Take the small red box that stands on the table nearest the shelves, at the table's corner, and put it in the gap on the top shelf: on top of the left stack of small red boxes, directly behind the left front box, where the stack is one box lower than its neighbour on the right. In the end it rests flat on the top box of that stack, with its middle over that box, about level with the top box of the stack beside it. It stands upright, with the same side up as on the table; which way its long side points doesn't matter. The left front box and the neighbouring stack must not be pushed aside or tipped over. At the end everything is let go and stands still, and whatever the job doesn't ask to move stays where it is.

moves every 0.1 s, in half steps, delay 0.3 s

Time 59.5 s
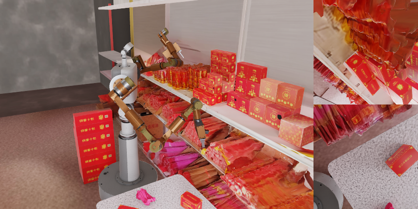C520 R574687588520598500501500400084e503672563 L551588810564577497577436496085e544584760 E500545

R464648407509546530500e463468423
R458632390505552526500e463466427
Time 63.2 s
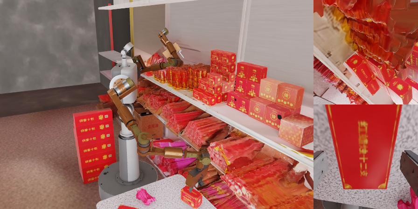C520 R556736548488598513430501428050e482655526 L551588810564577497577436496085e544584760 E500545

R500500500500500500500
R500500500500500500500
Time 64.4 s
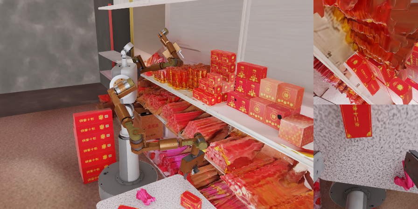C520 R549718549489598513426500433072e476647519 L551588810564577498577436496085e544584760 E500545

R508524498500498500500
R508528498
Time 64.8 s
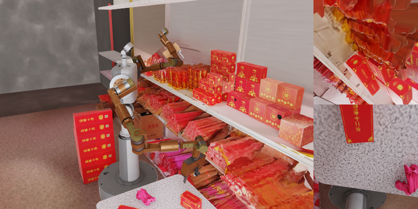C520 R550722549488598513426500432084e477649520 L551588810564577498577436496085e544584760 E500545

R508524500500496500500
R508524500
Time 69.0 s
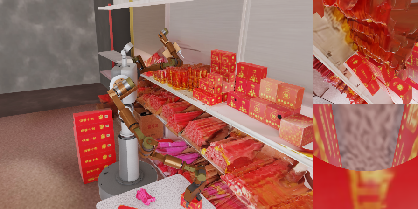C520 R555768551487598512432500427084e486666538 L551588810564577498577436496085e544584760 E500545

R500500500500500500460
R500500500500500500460
R500500500500500500477
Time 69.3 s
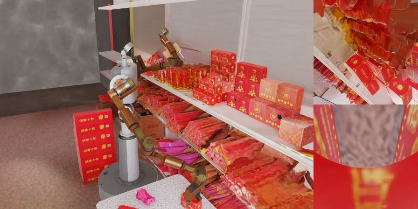C520 R555768551487598512432500427084e486666538 L551588810564577498577436496085e544584760 E500545

R500500502500500500486
R500500500500500500486
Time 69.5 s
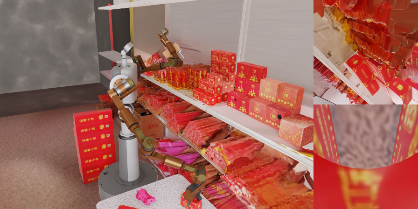C520 R555768550487598512432500427061e486666538 L551588810564577498577436496085e544584760 E500545

R500500500500500500486
hold
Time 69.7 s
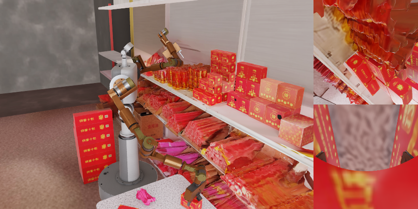C520 R555768550487598512432500427056e486666538 L551588810564577498577436496085e544584760 E500545

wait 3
R500478500
R500456500
R502428498
R502410498
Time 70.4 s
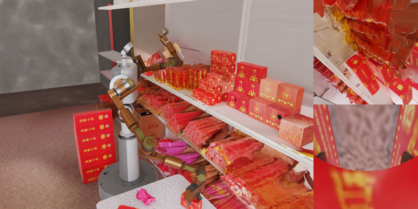C520 R555767551487598512432500427056e486666538 L551588810564577498577436496085e544584760 E500545

R494396496500502498490
R488390498500504498490
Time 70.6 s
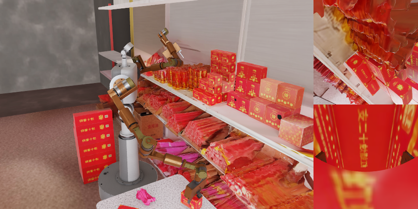C520 R555761551487598512432500427056e485664535 L551588810564577498577436496085e544584760 E500545

R476390499500506500490
R466392503500508500490
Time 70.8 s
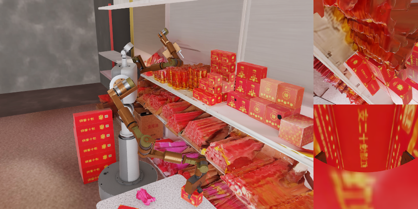C520 R556751551487598512432500427056e483661531 L551588810564577498577436496085e544584760 E500545

R458394503498510500490
R454396504498512500490
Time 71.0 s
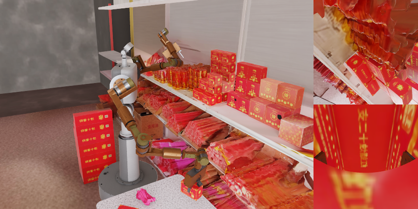C520 R554739551488598513430501428056e481656526 L551588810564577498577436496085e544584760 E500545

R452398504500514500490
R448398506500514500490
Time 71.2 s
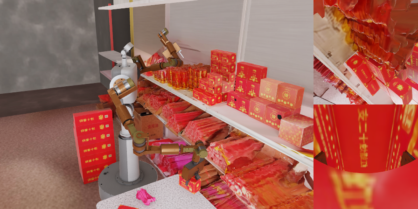C520 R550728552488598513428501431056e477652522 L551588810564577498577436496085e544584760 E500545

R446400506500514500490
R444402506500514500490
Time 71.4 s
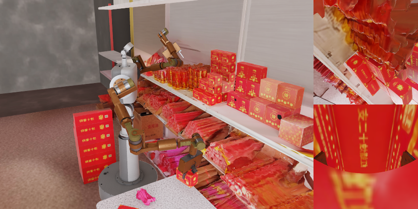C520 R545717553489598513424501435056e473647517 L551588810564577498577436496085e544584760 E500545

R444402506500514500490
R442402506500514500490
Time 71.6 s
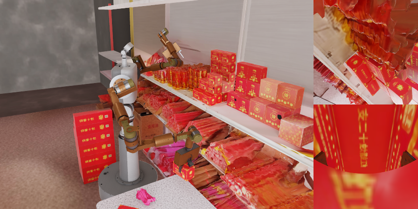C520 R540706554490598514421501439056e469641513 L551588810564577498577436496085e544584760 E500545

R440404506498514500490
R440404506498514500490
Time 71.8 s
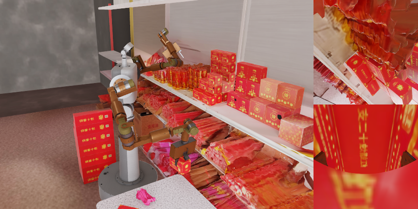C520 R534695555491598515418501443056e465635510 L551588810564577498577436496085e544584760 E500545

R442404508500514500490
R442404508500516500490
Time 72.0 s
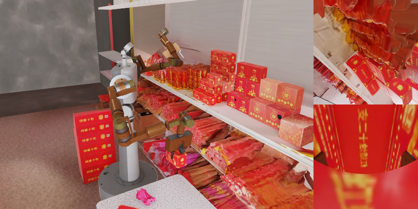C520 R528685555492598516414501448056e460628506 L551588810564577498577436496085e544584760 E500545

R440404506498516500490
R438406506498514502490
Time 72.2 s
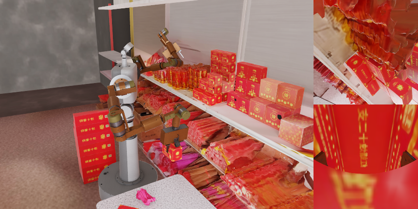C520 R522674556493598516412501453056e456618504 L551588810564577498577436496085e544584760 E500545

R444420506500512502490
R454432508500512500490
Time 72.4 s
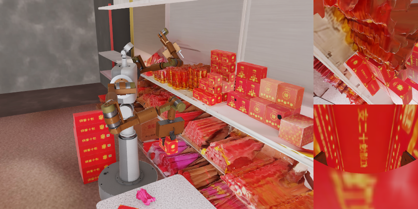C520 R516664557494598517409502459056e451608502 L551588810564577498577436496085e544584760 E500545

R468450505500510500490
R478462505
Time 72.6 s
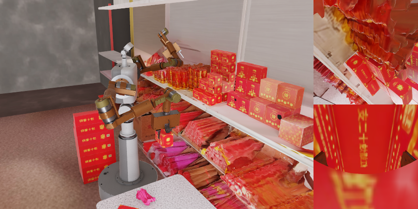C520 R510654558495599516407501463056e447604502 L551588810564577498577436496085e544584760 E500545

R488480502
R496496500
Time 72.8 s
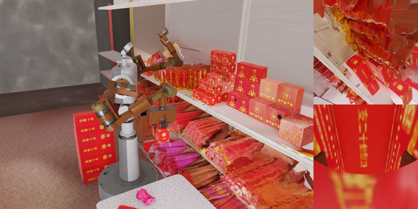C520 R505647558495599516405501467056e446607502 L551588810564577498577436496085e544584760 E500545

hold
hold
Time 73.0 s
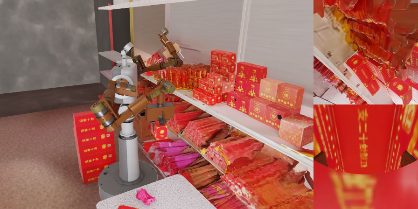C520 R503644559495599516405501469056e446607502 L551588810564577498577436496085e544584760 E500545

hold
B501504504
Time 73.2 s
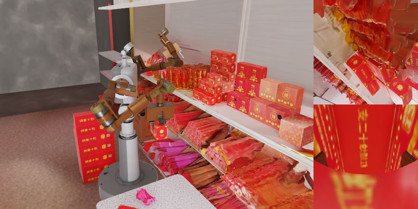C520 R503644559495599516405501468056e446608502 L551588810564577498577436496085e544584760 E500545

B502509508
B502514512
B503518514
B502519516
B502520516
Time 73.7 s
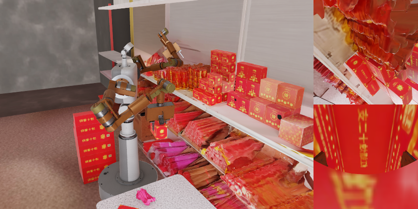C520 R504644560495599516405501468056e447608503 L551588811564577498577436496085e544584761 E500545

B502520516
B502520516
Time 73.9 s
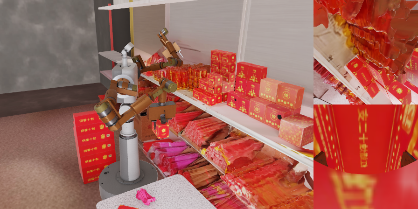C520 R506644563495599516406501467056e450608505 L550588815564577499577436497085e544584765 E500545

B502520516
B502519516
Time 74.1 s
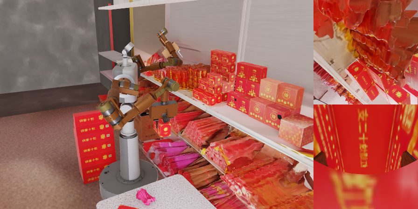C520 R509644567495599516406501465056e453608508 L549588819564577500577436499085e543584769 E500545

B501519516
B501519516
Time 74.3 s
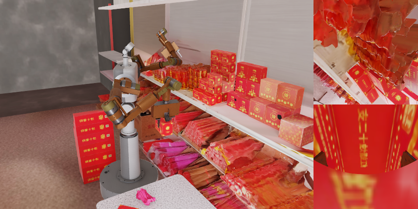C520 R512644570494599516407501464056e457608511 L548588823564577501577436500085e543584773 E500545

B501519516
B502520516
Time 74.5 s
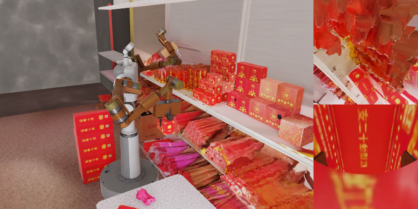C520 R514644574494599516407501463056e460608514 L546588827564577502577436501085e542584777 E500545

B502520516
B502520516
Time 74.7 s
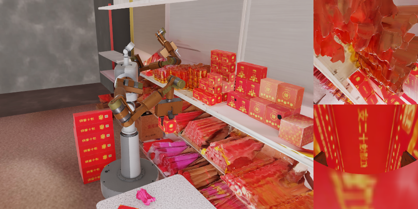C520 R516644577494599516408501461056e464608517 L545588831564577503577436502085e541584781 E500545

B502520516
B502519516
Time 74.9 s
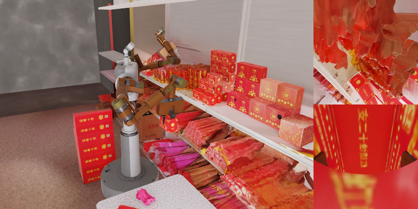C520 R519644581494599516408501460056e467608519 L543588836564577504577436503085e541584786 E500545

B502519516
B502519516
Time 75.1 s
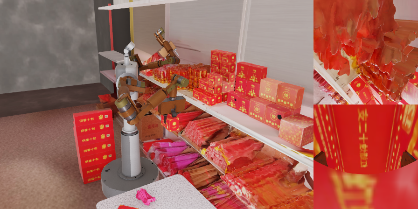C520 R521644585494599516409501458056e470608523 L541588840564577505577436504085e540584790 E500545

B502519516
B502520516
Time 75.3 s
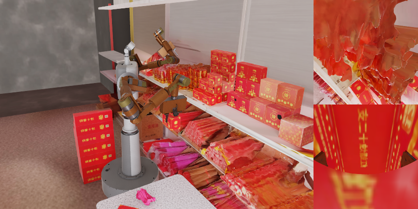C520 R523644589493599516410501457056e473608526 L540588844564577506576436506085e539584794 E500545

B502520516
B502520516
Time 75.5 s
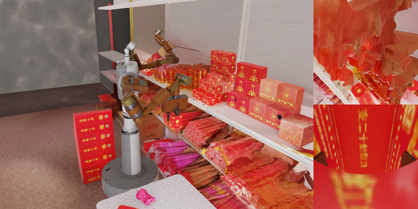C520 R525644593493599515410501456056e476608529 L538588848564577507576436507085e538584798 E500545

B502520516
B502519516
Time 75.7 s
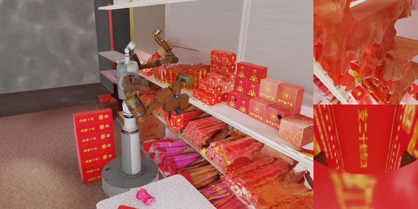C520 R528644596493599515411501454056e480608532 L536588852564577508576436508085e537584802 E500545

B502519516
B502519516
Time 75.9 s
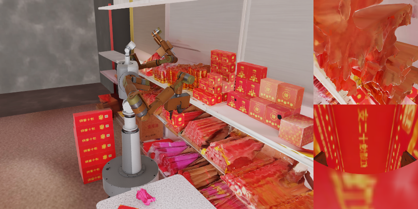C520 R530644600493599515412501453056e483608535 L534588856564577509576436509085e536584806 E500545

B502520516
B502520516
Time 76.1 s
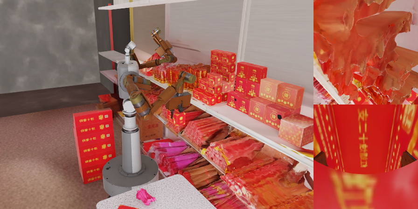C520 R532644604492599515413501451056e486608538 L532588860563577510576436510085e535584810 E500545

B502520516
B502520516
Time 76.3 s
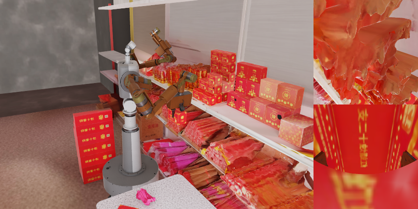C520 R534644608492599515413501450056e489608541 L531588864563577511576436511085e534584814 E500545

B502519516
B502519515
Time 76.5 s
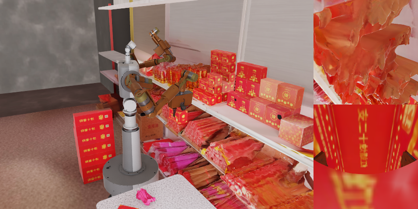C520 R535644612492599515414501449056e492608545 L528588868563577512576436513085e532584818 E500545

B501519516
B501515511
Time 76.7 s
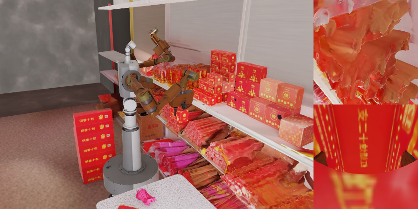C520 R537644616492599515415501448056e494608548 L526588872563577513575436514085e531584822 E500545

B500510507
B500505504
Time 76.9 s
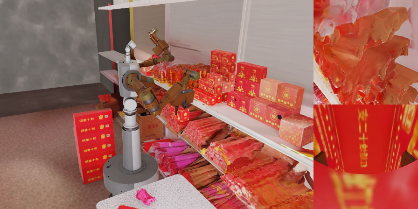C520 R539644620491599515416501446056e497608551 L524588875563577513575436515085e530584826 E500545

hold
hold
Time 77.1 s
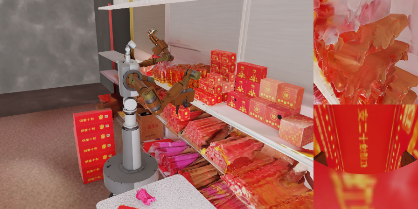C520 R540644624491599514416501445056e499608554 L522588879563577514575436516085e528584829 E500545

hold
hold
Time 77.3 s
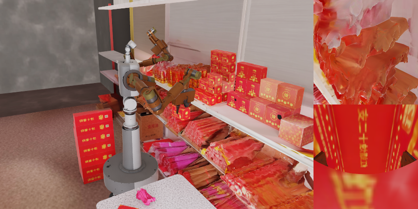C520 R541644625491599514417501445056e500608555 L521588880562577515575436516085e528584830 E500545

R504496501500502500490e502494500
R512482501500504500490e506472499
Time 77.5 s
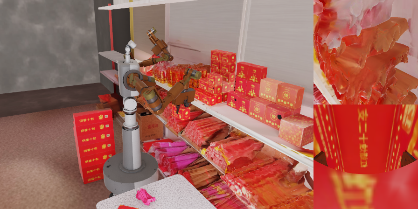C520 R541644625491599514417501445056e501608555 L521588880562577515575436516085e527584830 E500545

R522464503498506500490e513442499
R533448508496508499490e520412503
R543434516497508497490e527388508
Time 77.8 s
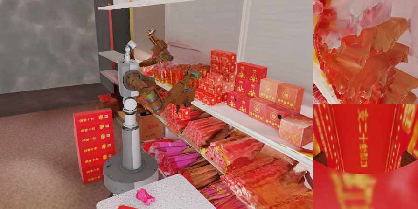C520 R542643625491599515416501445056e501606555 L521588880562577515575436516085e527584830 E500545

R553422527495510497490e534368520
R561412545495510497490e543352537
